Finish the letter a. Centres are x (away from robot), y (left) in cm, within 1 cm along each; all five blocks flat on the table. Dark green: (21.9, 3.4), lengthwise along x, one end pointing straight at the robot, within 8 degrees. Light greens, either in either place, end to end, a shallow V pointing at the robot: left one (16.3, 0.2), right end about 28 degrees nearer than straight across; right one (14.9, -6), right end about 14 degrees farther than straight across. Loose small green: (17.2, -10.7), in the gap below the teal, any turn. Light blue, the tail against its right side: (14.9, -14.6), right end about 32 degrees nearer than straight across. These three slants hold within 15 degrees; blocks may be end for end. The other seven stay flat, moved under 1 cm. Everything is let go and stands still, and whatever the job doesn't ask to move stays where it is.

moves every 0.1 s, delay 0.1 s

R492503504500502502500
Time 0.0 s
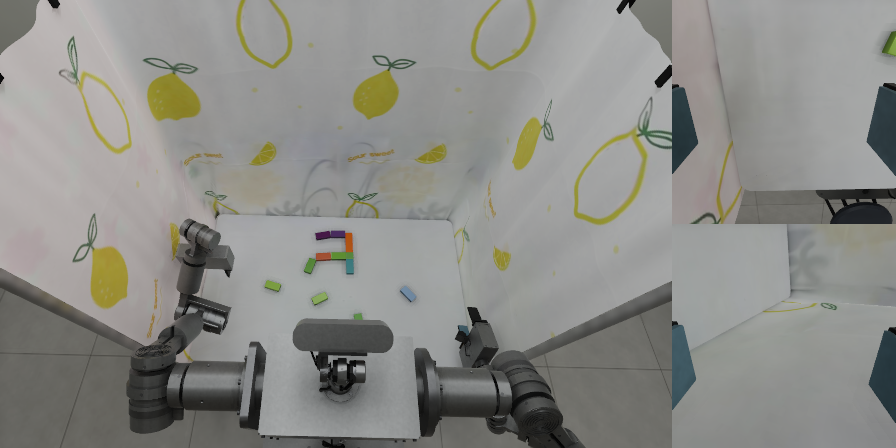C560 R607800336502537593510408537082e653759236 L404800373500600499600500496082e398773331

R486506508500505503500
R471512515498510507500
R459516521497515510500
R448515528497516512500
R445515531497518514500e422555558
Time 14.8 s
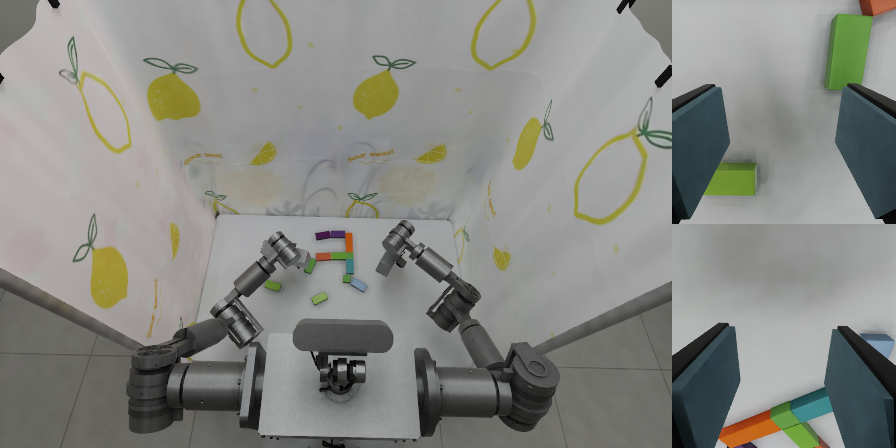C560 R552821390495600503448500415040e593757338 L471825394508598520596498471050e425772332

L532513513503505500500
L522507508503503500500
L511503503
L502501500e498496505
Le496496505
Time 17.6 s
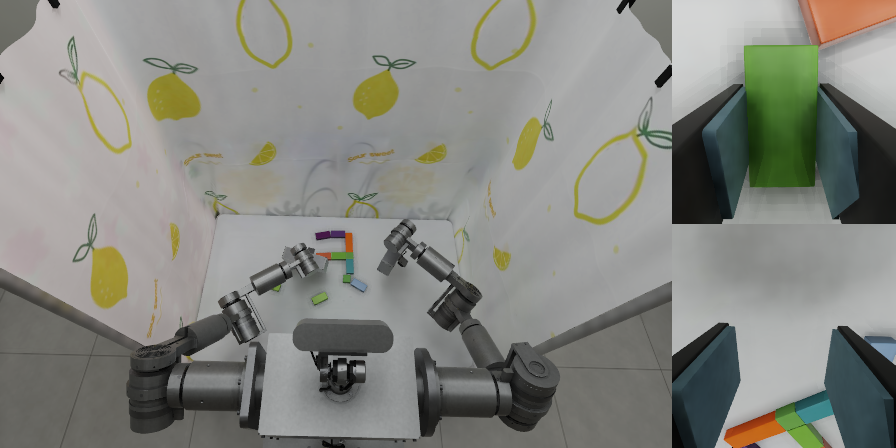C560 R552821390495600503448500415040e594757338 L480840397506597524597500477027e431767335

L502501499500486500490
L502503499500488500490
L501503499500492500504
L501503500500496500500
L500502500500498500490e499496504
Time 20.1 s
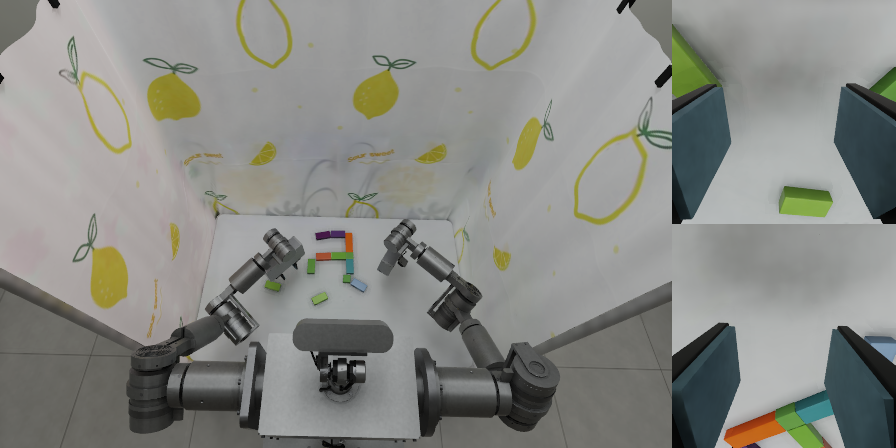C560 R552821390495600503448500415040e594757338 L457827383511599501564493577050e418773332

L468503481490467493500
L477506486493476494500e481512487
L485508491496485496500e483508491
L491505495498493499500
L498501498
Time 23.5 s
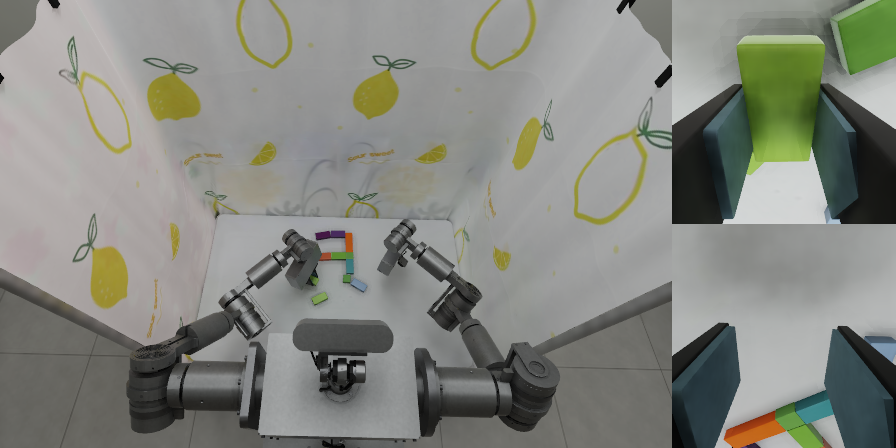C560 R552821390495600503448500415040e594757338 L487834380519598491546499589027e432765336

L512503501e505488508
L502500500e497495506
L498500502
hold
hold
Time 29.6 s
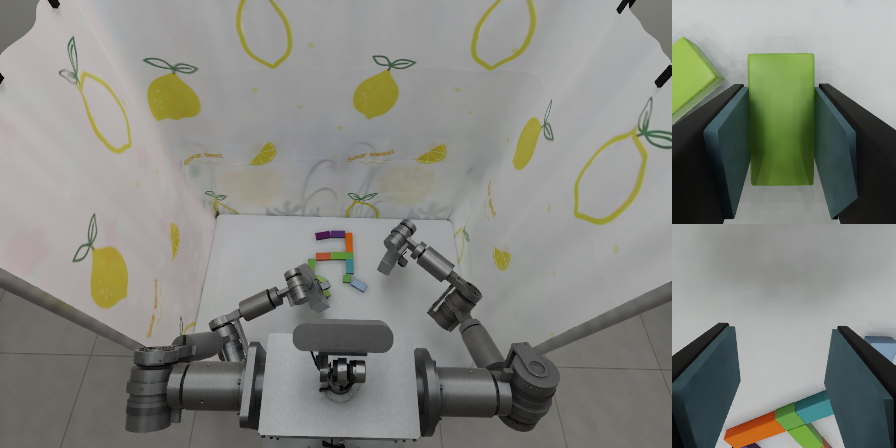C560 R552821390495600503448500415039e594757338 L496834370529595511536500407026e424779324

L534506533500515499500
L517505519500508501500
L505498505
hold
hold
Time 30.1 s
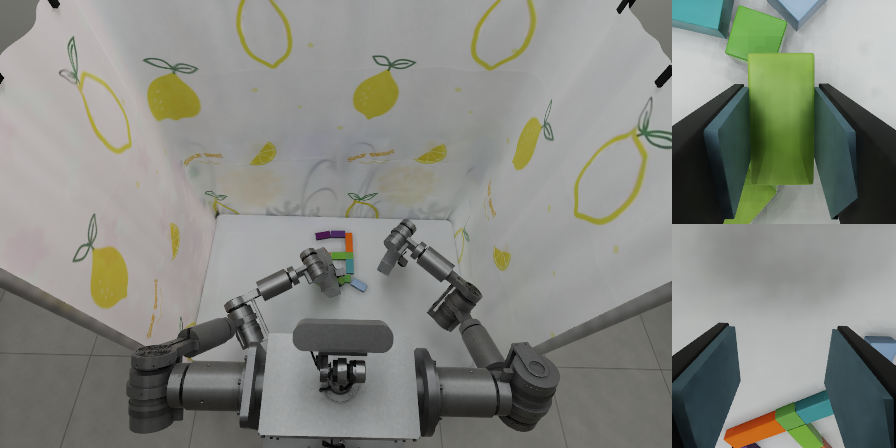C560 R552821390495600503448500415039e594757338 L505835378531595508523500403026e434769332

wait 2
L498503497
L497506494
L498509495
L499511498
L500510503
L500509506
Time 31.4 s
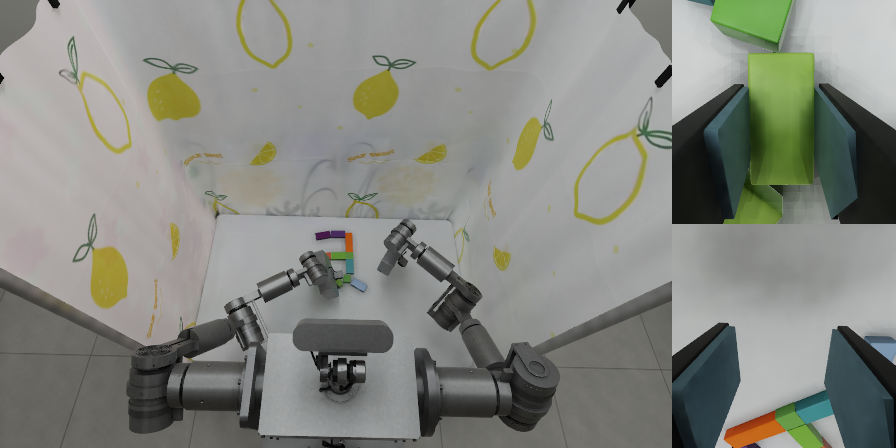C560 R552821390495600503448500415039e594757338 L504841379530595508523501403026e434770331

hold
hold
L500499500500500500514
L499499500500500500513
L500490500500500500505
L500481500
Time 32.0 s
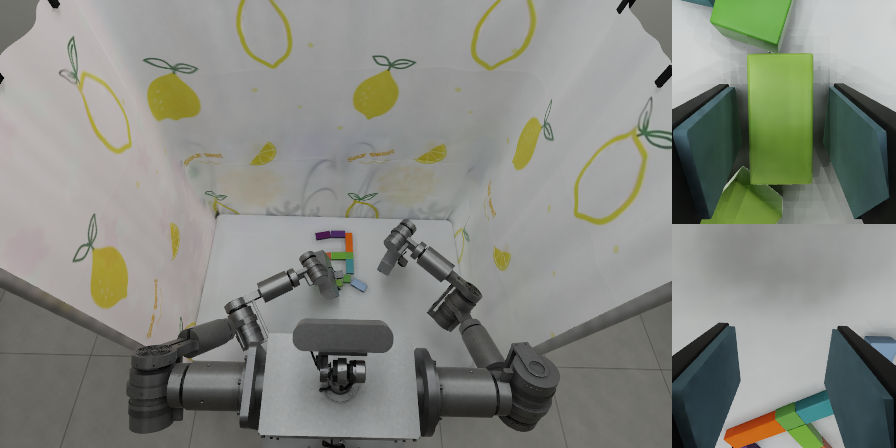C560 R552821390495600503448500415039e594757338 L504840378530595507523500403039e432770332

L490470499
L479462498
L460468497
L446476495
L440486494
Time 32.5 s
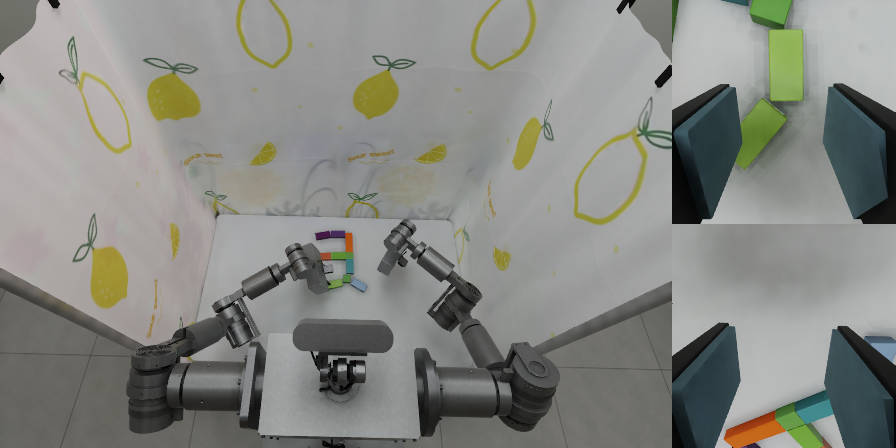C560 R552821390495600503448500415039e594757338 L488824377531595508523500403039e421772333

L440491494
L454494495
L469496497
L485498499
L496500500
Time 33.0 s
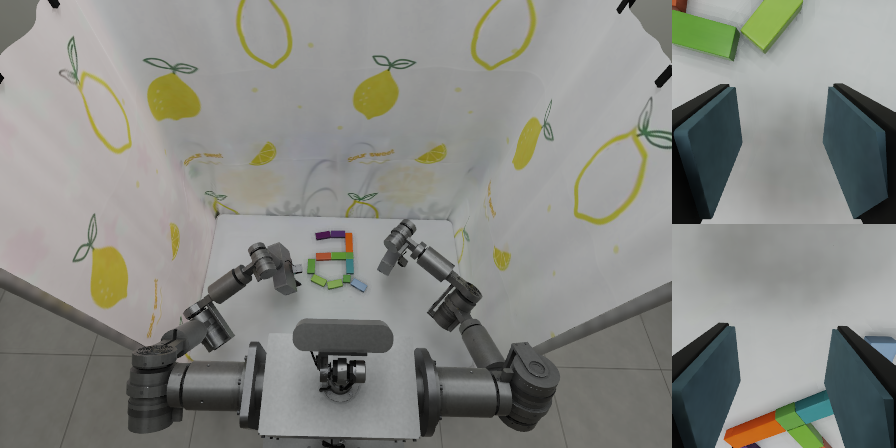C560 R552821390495600503448500415039e594757338 L468821375530595508524501403039e404776330

hold
hold
hold
hold
hold
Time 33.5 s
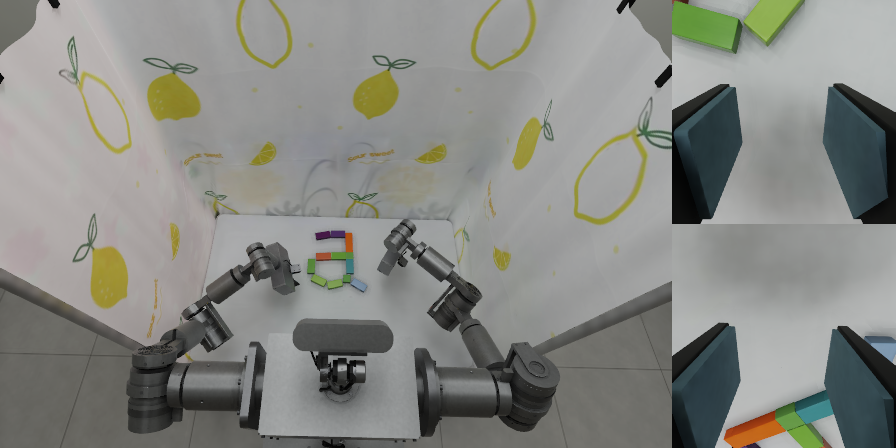C560 R552821390495600503448500415039e594757338 L468821375530595508523501403039e403776330

hold
hold
hold
hold
hold
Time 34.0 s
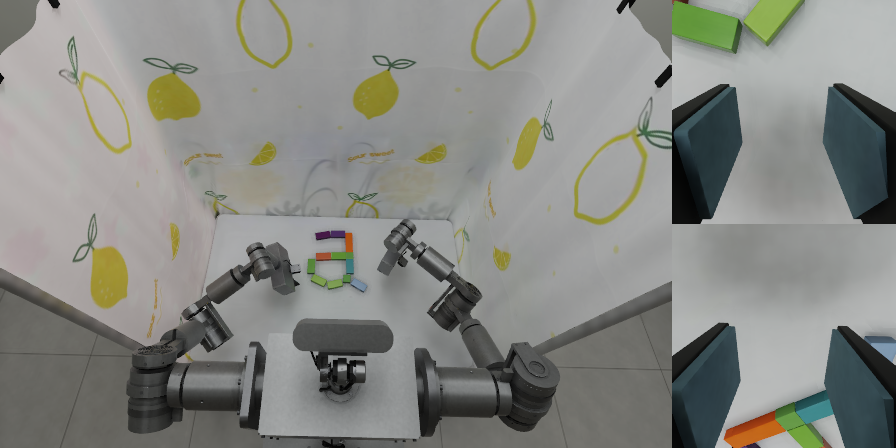C560 R552821390495600503448500415039e594757338 L468821375530595508523501403039e403776330

hold
hold
hold
hold
hold
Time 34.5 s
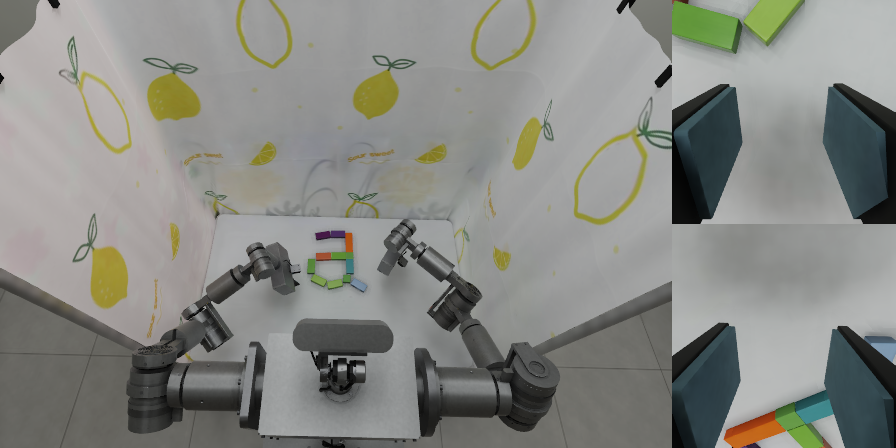C560 R552821390495600503448500415039e594757338 L468821375530595508523501403039e403776330

done
